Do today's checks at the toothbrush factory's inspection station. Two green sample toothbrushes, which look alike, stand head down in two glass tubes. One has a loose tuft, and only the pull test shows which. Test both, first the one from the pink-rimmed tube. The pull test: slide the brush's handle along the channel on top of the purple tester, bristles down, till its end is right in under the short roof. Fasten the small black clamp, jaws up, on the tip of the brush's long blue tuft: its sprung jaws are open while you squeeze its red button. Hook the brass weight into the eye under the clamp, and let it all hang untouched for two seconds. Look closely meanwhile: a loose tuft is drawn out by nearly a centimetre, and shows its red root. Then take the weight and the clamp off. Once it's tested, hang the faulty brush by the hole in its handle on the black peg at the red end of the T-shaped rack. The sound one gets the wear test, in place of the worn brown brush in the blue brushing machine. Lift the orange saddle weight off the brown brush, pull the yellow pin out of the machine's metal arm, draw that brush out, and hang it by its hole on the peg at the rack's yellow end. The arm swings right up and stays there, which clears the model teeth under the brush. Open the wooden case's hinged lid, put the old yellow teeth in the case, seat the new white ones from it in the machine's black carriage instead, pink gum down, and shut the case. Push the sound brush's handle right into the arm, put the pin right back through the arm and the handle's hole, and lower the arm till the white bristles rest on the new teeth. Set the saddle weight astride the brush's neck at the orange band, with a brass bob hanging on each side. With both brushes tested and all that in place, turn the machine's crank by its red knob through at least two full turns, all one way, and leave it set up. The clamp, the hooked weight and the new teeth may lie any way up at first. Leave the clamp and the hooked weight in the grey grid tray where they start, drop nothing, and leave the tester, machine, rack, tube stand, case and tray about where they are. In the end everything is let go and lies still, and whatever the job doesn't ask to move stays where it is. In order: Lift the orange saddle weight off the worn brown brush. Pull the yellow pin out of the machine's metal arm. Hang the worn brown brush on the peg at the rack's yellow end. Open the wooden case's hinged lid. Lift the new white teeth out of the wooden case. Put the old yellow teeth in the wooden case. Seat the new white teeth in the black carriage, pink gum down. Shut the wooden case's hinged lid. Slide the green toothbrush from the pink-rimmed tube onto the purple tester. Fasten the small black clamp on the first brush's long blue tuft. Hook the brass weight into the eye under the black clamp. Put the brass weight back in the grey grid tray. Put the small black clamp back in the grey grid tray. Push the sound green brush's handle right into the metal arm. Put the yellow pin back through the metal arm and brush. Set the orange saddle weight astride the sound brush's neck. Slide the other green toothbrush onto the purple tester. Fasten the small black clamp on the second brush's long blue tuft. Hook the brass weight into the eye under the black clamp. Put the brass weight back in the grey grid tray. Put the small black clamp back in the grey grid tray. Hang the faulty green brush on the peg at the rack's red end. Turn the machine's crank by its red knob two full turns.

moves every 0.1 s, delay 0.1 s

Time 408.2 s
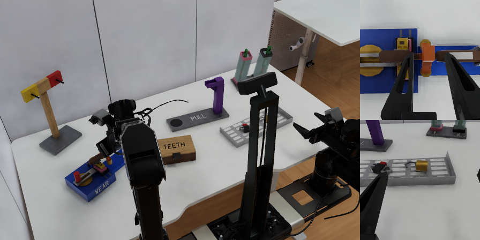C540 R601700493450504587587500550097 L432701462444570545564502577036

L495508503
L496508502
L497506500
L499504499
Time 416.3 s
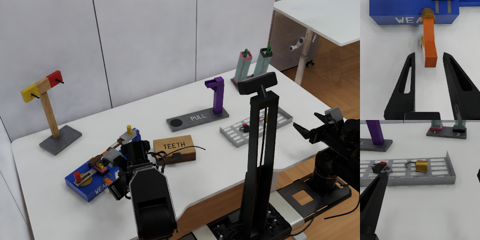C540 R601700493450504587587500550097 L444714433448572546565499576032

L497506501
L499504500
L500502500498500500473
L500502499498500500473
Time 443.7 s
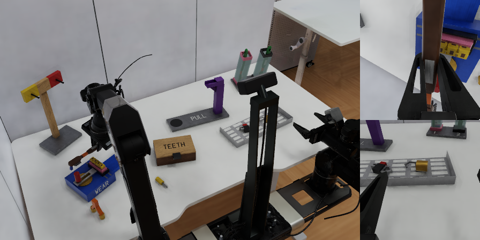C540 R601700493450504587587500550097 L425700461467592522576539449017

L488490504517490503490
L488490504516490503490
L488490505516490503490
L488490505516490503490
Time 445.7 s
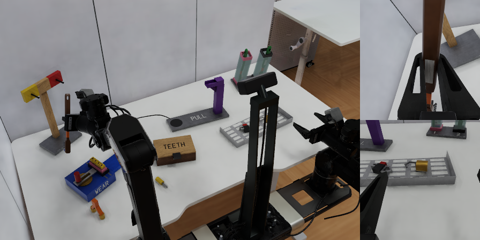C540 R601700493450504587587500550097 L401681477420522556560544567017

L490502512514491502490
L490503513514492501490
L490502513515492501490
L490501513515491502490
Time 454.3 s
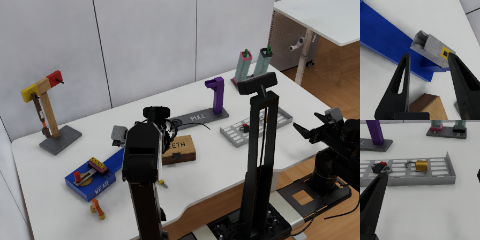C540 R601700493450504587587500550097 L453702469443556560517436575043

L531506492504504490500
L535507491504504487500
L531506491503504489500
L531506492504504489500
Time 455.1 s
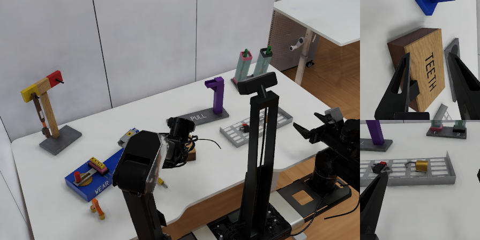C540 R601700493450504587587500550097 L477707464468562571499425566043

L526506493503504490500
L520504494502503493500
L516504495502502495500
L514504496502502495500
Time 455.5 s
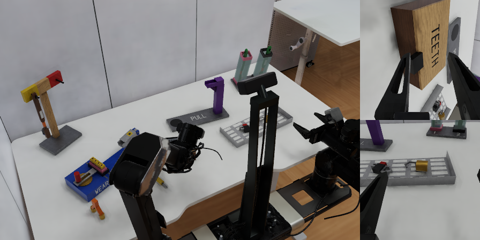C540 R601700493450504587587500550097 L486709462478563575492423563043

L511504496501502496500
L509503496501501497500
L508503497501501497500
L508503497
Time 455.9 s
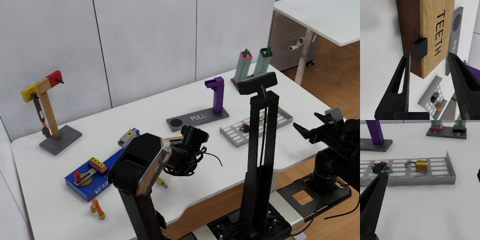C540 R601700493450504587587500550097 L490710461482562576489422562043

L507503497500501498500
L508503497500501497500
L504503498
L502502499
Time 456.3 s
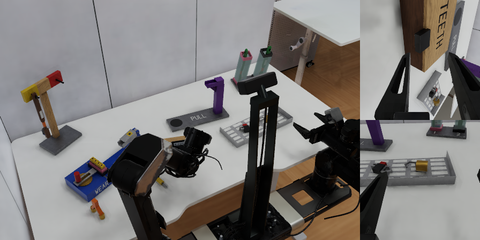C540 R601700493450504587587500550097 L492710461485562577487422561043

L501502499
L500502499
L500502499
L500502499
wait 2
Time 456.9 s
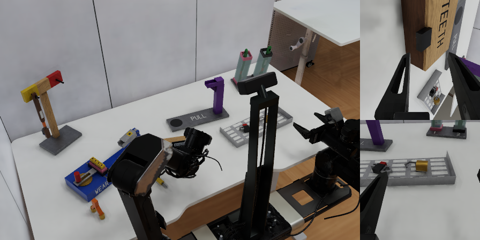C540 R601700493450504587587500550097 L492710461485562577487422561043

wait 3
L498508510
L495516520501500501500
L491520521
L492520518498498502500
L495502512496499500500
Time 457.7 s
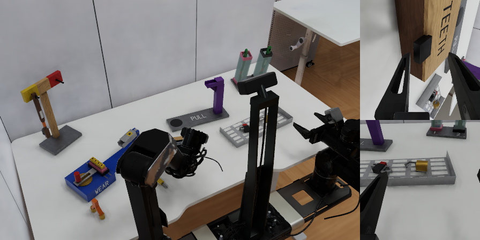C540 R601700493450504587587500550097 L491715468486561578487421560043

L497487507495499499500
L497467511495499498500
L496457516494499498500
L494457525493499498500
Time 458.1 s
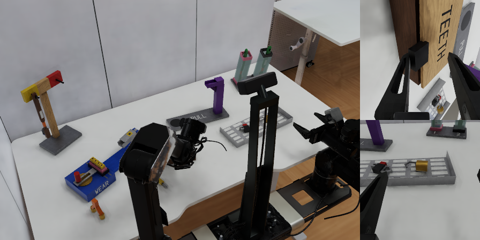C540 R601700493450504587587500550097 L491710470486571569487430570043

L493461532493499497500
L491473536492499498500
L490483537491499499500
L492492527494498500500
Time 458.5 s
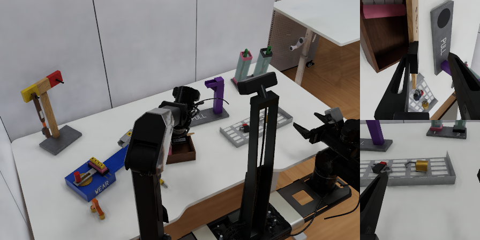C540 R601700493450504587587500550097 L488696482489578561485438577043

L492499528494499500500
L492502531491500499500
L491507534491499499500
L492514530492499500500
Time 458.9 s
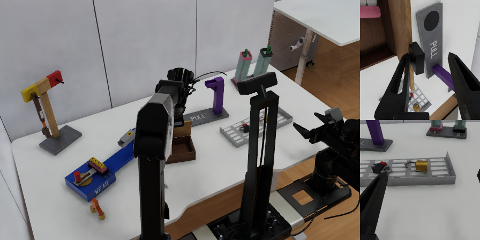C540 R601700493450504587587500550097 L486693493491582556483443581043

L493517523493500501500
L494513520497500501500
L496507512
L497503505
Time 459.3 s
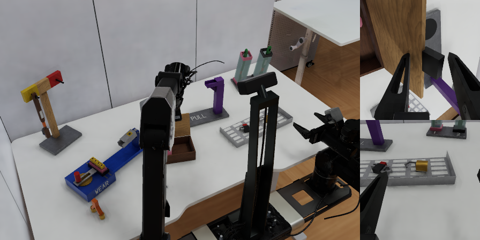C540 R601700493450504587587500550097 L485698499490586551483448584043

L500488494
L502476487500501501500
L497474482499506503531
L492477478498511506531
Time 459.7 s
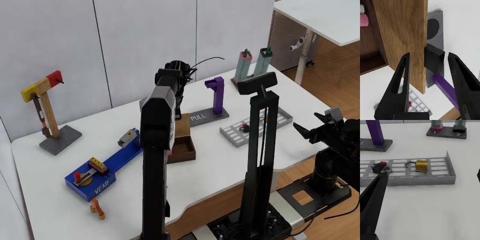C540 R601700493450504587587500550097 L485695496490587548486451586050

L488486476496513507517
L488492476495514508500
L489497476494514509500
L491498478494514508500
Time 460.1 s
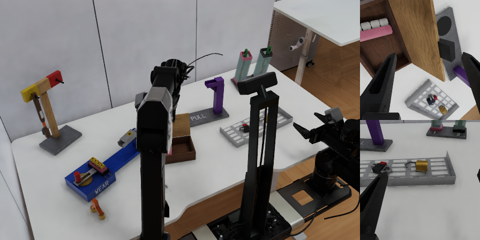C540 R601700493450504587587500550097 L482692488490589544509457590073

L493497486497508505500
L496498488497507504500
L498500488497509505500
L498500489497508505500
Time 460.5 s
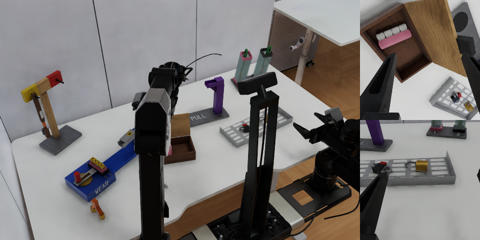C540 R601700493450504587587500550097 L480693482489591539527465590073

L498499491498506504500
L499499491498506504500
L499500491497507504500
L499500491497507504500
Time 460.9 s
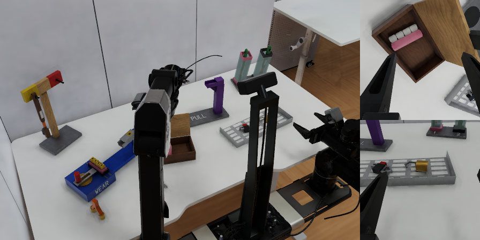C540 R601700493450504587587500550097 L480693479487592537537470588073

L499500492498505503500
L499499495499503502500
L499497497
L499497498
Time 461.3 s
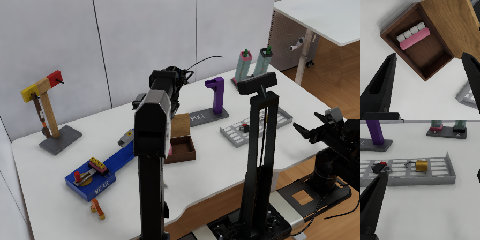C540 R601700493450504587587500550097 L480694477487593535541473587073

L499497499
L499497499
L499497499
L499498500
hold
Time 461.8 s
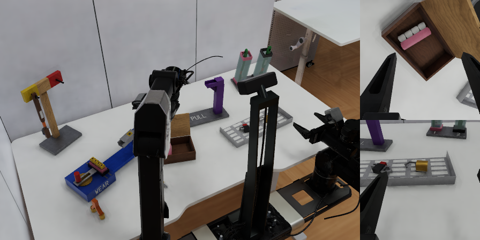C540 R601700493450504587587500550097 L480694477486593535542473587073

hold
hold
L500503500502505503480
L500506501503509505480
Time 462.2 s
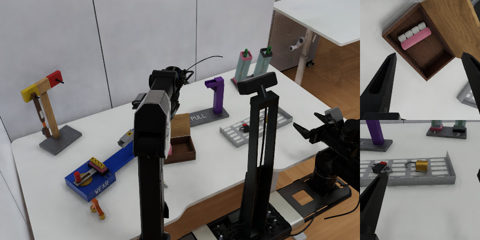C540 R601700493450504587587500550097 L480694477486592536544473586069

L502509499504513507489
L502510499504515508500
L502511497504516508500
L502511498505516508500
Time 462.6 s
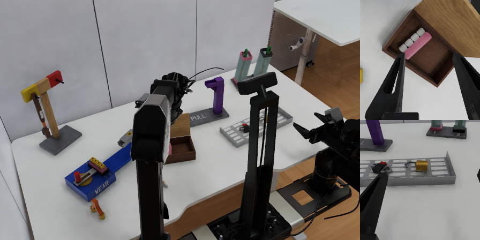C540 R601700493450504587587500550097 L480697478484588544562475574054

L502511497505516508500
L502511497505515508500
L502511498504515508500
L502511498504516508500
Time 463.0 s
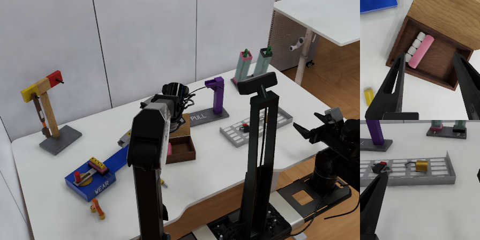C540 R601700493450504587587500550097 L481702478485582554583480553054

L501512498504516508500
L500512498504515508500
L500512498505515508500
L501512498505515508500
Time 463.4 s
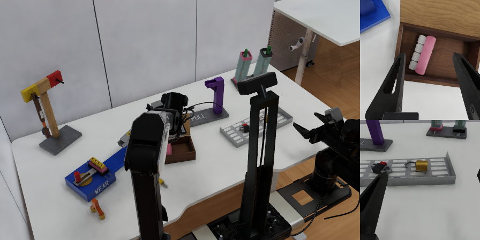C540 R601700493450504587587500550097 L482706478488577563595490530054

L500509497502508504500
L500507498501506503500
L501507500503509505500
L500509499503510505500
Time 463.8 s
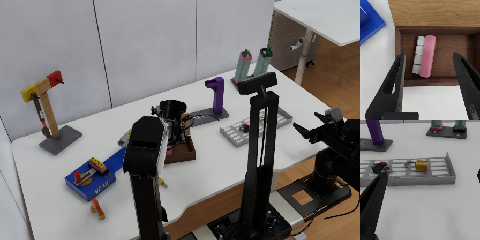C540 R601700493450504587587500550097 L482709478491573568599497516054

L499507498501506502500
L499506498501505503500
L500506499502508505500
L500507499501507503500
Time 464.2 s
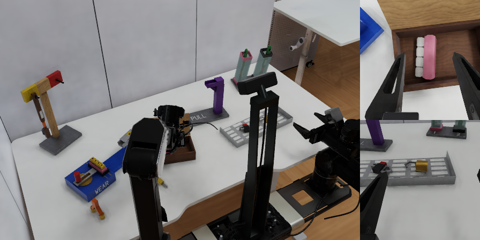C540 R601700493450504587587500550097 L483711478494571571600503505054

L499505499
L499502499
hold
hold
